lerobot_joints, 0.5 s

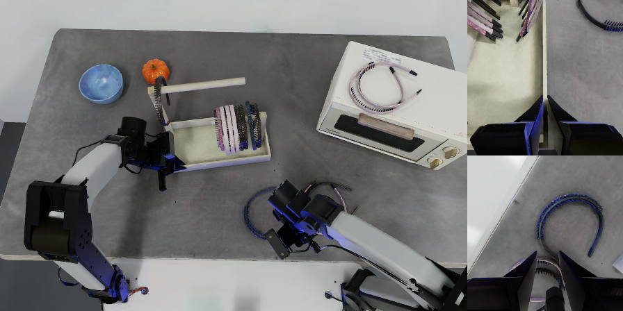R joints 48 76 51 -57 3 -77, 162 -135 75, 10 8 -99, 80 59 12, 29. L joints -7 104 60 -34 38 70, 332 157 34, 8 -63 -77, -99 -14 1, 5. Camera 4 0 929, 38 1 -93, 1 -100 -1
{"right_j1.pos": 48.1, "right_j2.pos": 75.6, "right_j3.pos": 51.0, "right_j4.pos": -57.5, "right_j5.pos": 2.5, "right_j6.pos": -77.5, "right_grip.pos": 33, "left_j1.pos": -6.8, "left_j2.pos": 103.5, "left_j3.pos": 59.9, "left_j4.pos": -33.6, "left_j5.pos": 38.2, "left_j6.pos": 70.5, "left_grip.pos": 6}

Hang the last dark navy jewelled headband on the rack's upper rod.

{"right_j1.pos": 51.6, "right_j2.pos": 79.0, "right_j3.pos": 42.7, "right_j4.pos": -47.2, "right_j5.pos": 3.7, "right_j6.pos": -73.1, "right_grip.pos": 34, "left_j1.pos": -6.8, "left_j2.pos": 103.5, "left_j3.pos": 59.9, "left_j4.pos": -33.6, "left_j5.pos": 38.2, "left_j6.pos": 70.5, "left_grip.pos": 0}
